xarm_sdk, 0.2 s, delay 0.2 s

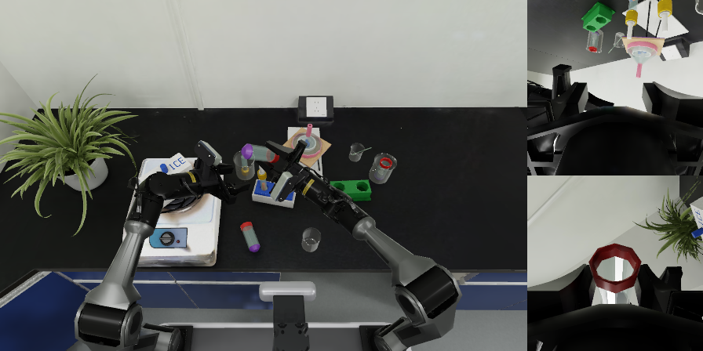R 391 22 369, 63 77 12, -38 44 -81, 38. L 346 100 329, 48 -71 -51, 78 61 -12, 61. Camera -117 17 998, 57 1 -82, 0 -100 -2
right.set_servo_cartesian([390.6, 21.9, 369.3, -81.9, 34.9, -34.8])
right.set_gripper_position(374)
left.set_servo_cartesian([345.6, 100.4, 328.8, -166.6, 58.3, 139.5])
left.set_gripper_position(600)

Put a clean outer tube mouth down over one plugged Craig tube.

right.set_servo_cartesian([394.4, 9.4, 388.6, -84.5, 57.5, -44.7])
right.set_gripper_position(0)
left.set_servo_cartesian([343.2, 99.1, 321.7, -166.3, 57.2, 138.8])
left.set_gripper_position(610)
